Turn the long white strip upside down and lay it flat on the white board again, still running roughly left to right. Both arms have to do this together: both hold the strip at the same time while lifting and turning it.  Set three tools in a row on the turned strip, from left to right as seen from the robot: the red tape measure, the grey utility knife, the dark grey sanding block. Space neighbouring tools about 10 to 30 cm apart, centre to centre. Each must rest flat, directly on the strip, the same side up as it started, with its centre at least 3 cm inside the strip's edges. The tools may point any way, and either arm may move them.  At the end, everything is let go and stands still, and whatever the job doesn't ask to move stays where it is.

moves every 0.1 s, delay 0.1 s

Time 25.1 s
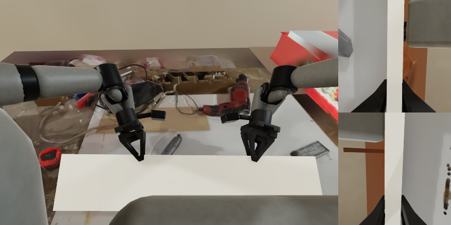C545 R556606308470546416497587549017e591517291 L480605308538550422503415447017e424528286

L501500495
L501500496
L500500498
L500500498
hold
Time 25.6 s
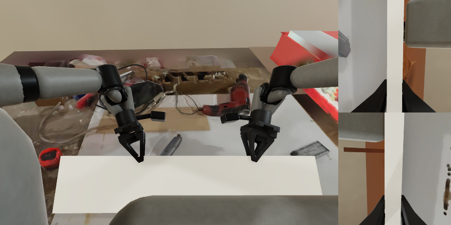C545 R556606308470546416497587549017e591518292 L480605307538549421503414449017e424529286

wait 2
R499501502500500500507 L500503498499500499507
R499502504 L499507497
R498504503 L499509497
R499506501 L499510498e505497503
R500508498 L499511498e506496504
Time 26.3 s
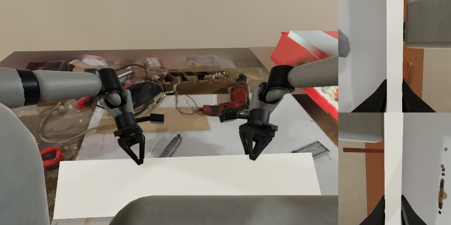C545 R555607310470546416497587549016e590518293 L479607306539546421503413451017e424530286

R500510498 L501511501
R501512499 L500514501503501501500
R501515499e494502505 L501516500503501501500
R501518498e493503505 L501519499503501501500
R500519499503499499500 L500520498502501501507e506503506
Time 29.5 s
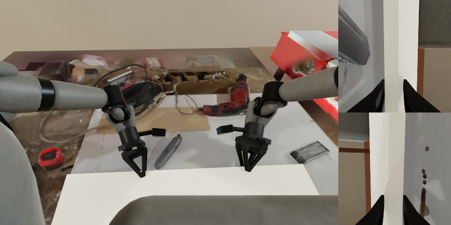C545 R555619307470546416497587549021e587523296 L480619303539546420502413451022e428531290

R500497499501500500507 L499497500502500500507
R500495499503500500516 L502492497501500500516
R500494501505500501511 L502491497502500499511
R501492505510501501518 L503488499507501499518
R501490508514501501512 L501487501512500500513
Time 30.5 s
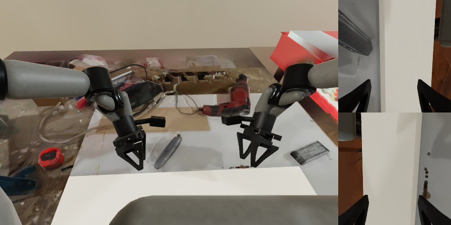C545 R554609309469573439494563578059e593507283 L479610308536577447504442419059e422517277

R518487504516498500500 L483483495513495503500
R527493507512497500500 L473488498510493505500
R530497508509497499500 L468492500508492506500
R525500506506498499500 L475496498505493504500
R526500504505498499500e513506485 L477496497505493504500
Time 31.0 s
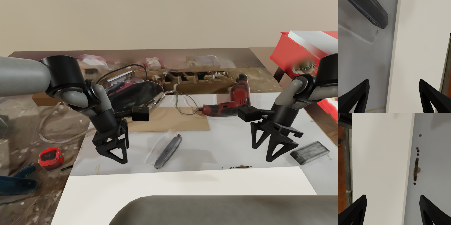C545 R563604312472585455489543589062e597500270 L467604312533590472518465408061e418508260

R529499507507496499500e514506484 L473496498506492505500
R524500503505498500500 L476496497505493504500
R525503501504498500500 L475497497504493504500
R529501505506496499500 L473498498505492505500
R528501504506498499500 L474499498505492504500
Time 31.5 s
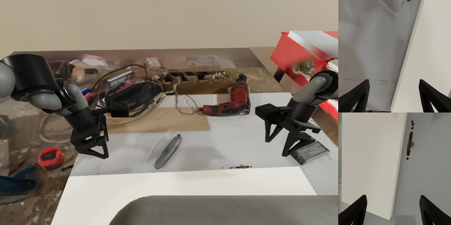C545 R575602317476590464482532593062e601501264 L452601315526596490532482407061e417505250

R527502503505498499506 L474500497503493504505
R529503506506497499506 L471502497502492504505
R531503507507497499500 L469502499503491504500
R529504505507497500500e508507491 L467505498501491504507
R529504505507497500500e508507493 L468508497500492504506
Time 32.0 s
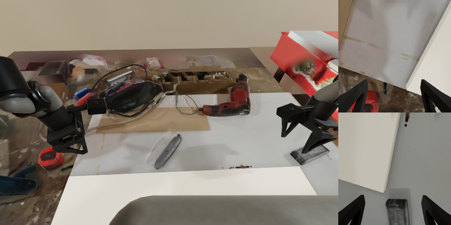C545 R589602320479594473475522594067e603502261 L436600319516599504545497411067e417505243

R530505505507497499500 L468509497499492504500
R519505502504499499500 L483508494498494501500
R517505502504499500500 L483510494496494501509
R521506505505497500500 L476512496495493501509
R528506505506498499500 L469514496495492502506
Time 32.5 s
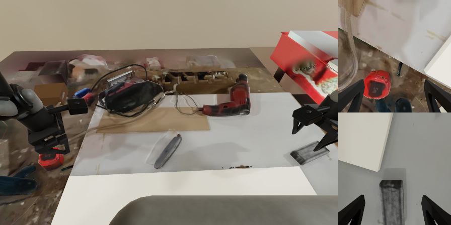C545 R599603323481596481469512594067e605504259 L420603321507599508556503417076e417505243

R517505502504499500500 L487511495496496500500
R514505501503499500500 L492510496495496499508
R515504503504498500500 L489509497495496500508
R517505503503499499500 L487510496495495500505
R513505501502499500500 L492511493495496499500
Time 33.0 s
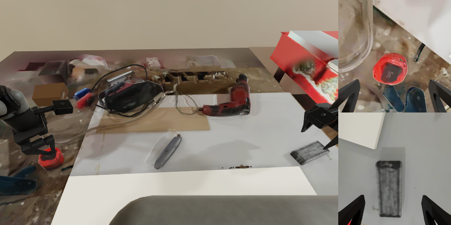C545 R608605326483598488465505594067e606506260 L407606322501600506563504422086e416507247

R510504501502499500500 L495509495496497498500
R507503501 L500507495497498498500
R506503501502500500500 L502506494496498498500
R506503501 L502507494496498498500
R507503500 L500507495497498498500
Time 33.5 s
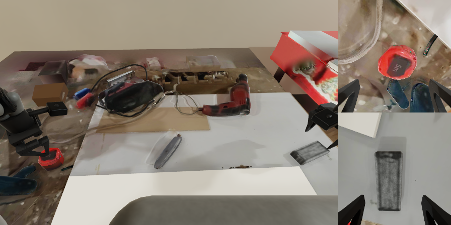C545 R611606327483598491463503593067e607507261 L402608322498600504566504425086e416508249

R507503500501500500500 L500507494496498498500
R506503501502499500500 L501506495496498497500
R505503500 L504505496497498497500
R504502500 L506505494497499497500
R502502499 L508506493497500497500
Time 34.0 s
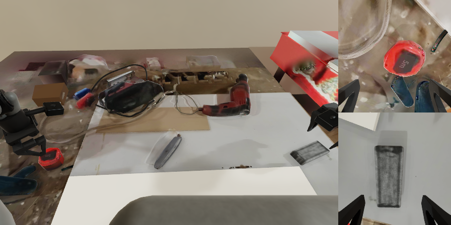C545 R613606327483598492462501593067e607507261 L399609323497600503568505426086e416508251

R502502499 L508505494497499497500
R502502499 L508505493497499497500
R502502499 L508505494497500497500
R502502499 L508504494497500497500
L507503495498499498500
L504503496
L502502497
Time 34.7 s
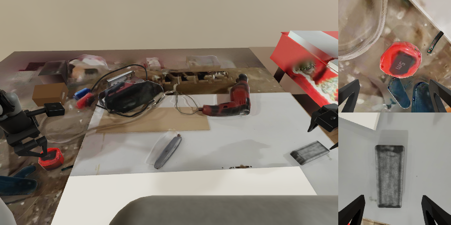C545 R614606327483598492463501593067e607508262 L400609322499600502568502427086e416508251

L502501498
L502501499
hold
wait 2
R499510497 L502507500
R499519495 L503514499
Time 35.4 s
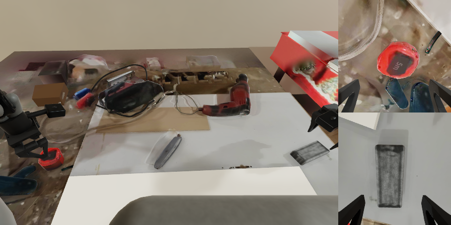C545 R614607327483598493463500593067e607508262 L400610321499600501569501427086e415509251

R499528492 L505523499
R499532490499499499500 L505527499
R498528493 L503527500
R496522498 L499525500
R497516501 L498520501
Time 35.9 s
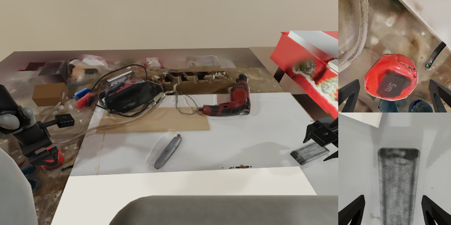C545 R615618324484598494463500593067e608511264 L403621320500600501569501427086e415512256

R498513500 L499516501
R499508500499500500460 L499508503500501500460
R498504500499499500460 L499502504501501500460
R498501501500499500460 L499499504501500500460
R498501501500499500460 L500499504501500500460
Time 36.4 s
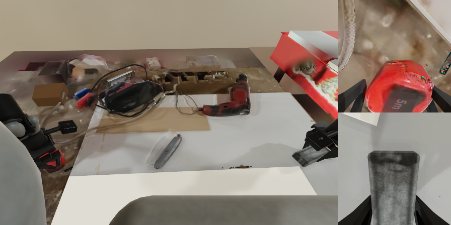C545 R615623323484598493463501593046e608513267 L403627320500600500568500427069e414515259

R498501501500500500460 L499499504501500500460
R497501502500500500460 L499499504501500500460
R497491501 L500487503
R497481500 L500474502
R495469499 L503458500
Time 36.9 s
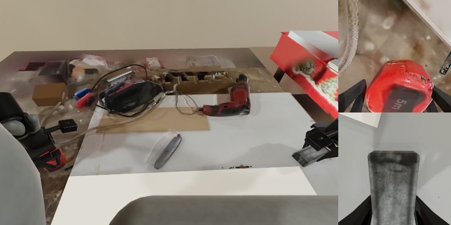C545 R614621324484598492462501592046e608512266 L404624320501600500568500427069e415514258

R496462496500502500490 L501449497
R486471489500505500490 L511462490
R476484484500506500490 L519478485501498501490
R472490483499505501490 L523490480
R473493484500506500490 L522494480
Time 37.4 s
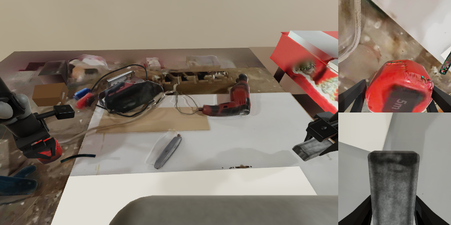C545 R605609320484598493466501594046e607505254 L411608316500600500568500427069e416507247

R472494484501507500490e502498470 L523494483501498501490
R470496482500506501490e503500472 L526496483501498500490
R473498481500506500490 L526497481
R473499480499507500490 L524497480501497501490
R471496483500506500490 L524497481
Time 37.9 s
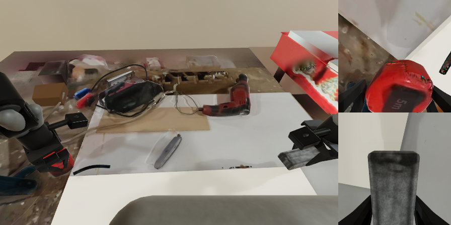C545 R590607311483598495476501597046e608504243 L424606307500600500570500429069e417505240

R470496484500506500490 L525498481500498500490
R469498482500506501490 L526498481
R469498483500506501490 L526498481500498500490
R470502484501507501490 L525503480
R470507484501506501490e504506497 L524508481
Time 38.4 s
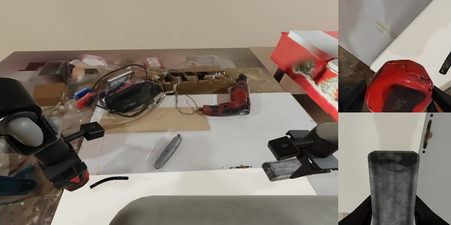C545 R575606302483599496485502599046e607504236 L438605298500600501572500431069e417505237

R472510484500505501490e505507502 L523510481499498500490
R484508488499504501490 L514507487
R491511490499503501490 L509509492
R492513494500503500490 L508513493
R489514492 L511515490
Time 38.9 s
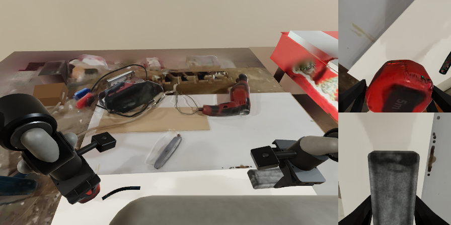C545 R566610298483599499493499600046e608505237 L445609292499600501574501433069e417506239

R487511491 L509512493
R490509493499501501490 L507509495
R494506495 L504506496
R496506496 L502506497
R498507497 L501507499
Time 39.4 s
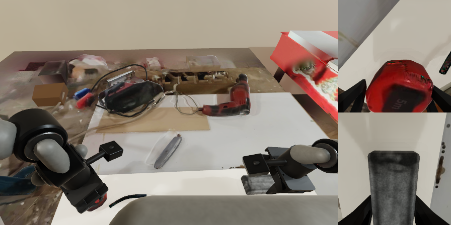C545 R562614296483598499494500600046e609506243 L448614290500600501574501433069e416508243

R498509497 L502508498
R500509497 L500509497
R500507498 L500507498e503498506
R500504498 L499504498e503497504
R500502498 L499499504
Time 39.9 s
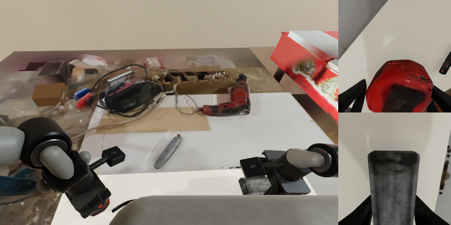C545 R562617296482598499494500600046e609507246 L449618288500600499574499433069e416509246

R500501498 L500499503
hold
hold
hold
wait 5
R500501501500500500526 L500501500500499500522
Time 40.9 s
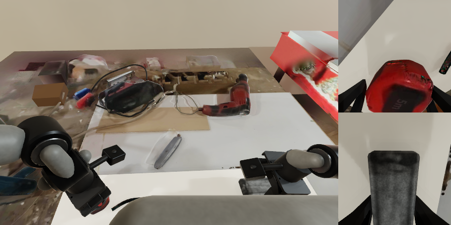C545 R562618295482598498494501600046e609507246 L449617289500600500574500433069e416508246

R500501501500501500526 L500501500501499500522
R500501500500500500523 L500501500501500500519
R500500500500500500505 L500501498
L500501498
L500501498
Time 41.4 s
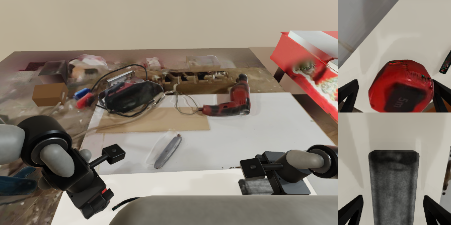C545 R562618295482598498495501600070e609507246 L449617290500600501574501433089e416508246

hold
R500487500 L500488499
R500474500 L500474500
R502460505 L507463507501499499500
R506455509 L513458515503499499500
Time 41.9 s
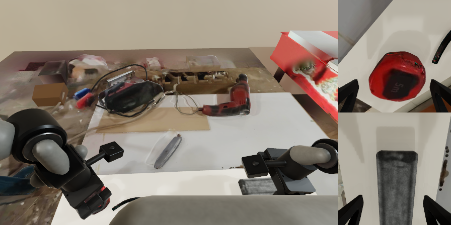C545 R561612294482598496495503600070e609506241 L449611289500600500575500433089e417507242

R509468514 L523475518504498497495
R510486515 L529495519504498496495
R510496512 L531505519503498496500
R509496512 L529504522504498497495
R508495512 L529504522504498497495e510496535
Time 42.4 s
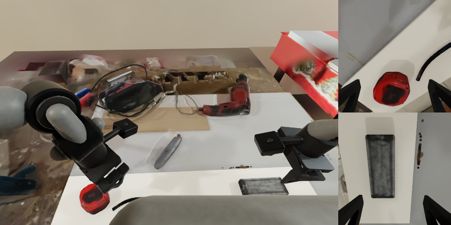C545 R566600301482598499496500600070e607505232 L462603299505600508578501437083e418505248

R509496512 L530505521504498496500e518488535
R509496513 L529501525506499498495
R509496512 L530499528506499498495
R508496512 L529501524505499498500
R508496512 L529502524505499498495
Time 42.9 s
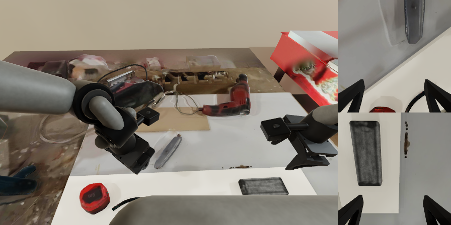C545 R571597308482598499496500600070e608504235 L477605310512598516581500441074e427500265

R508496513 L529503522505499498495
R508496512 L528502522505499497500
R505498507 L517502512
R504498505 L514502511502499499495
R504498506 L516502513502498499495e519497513
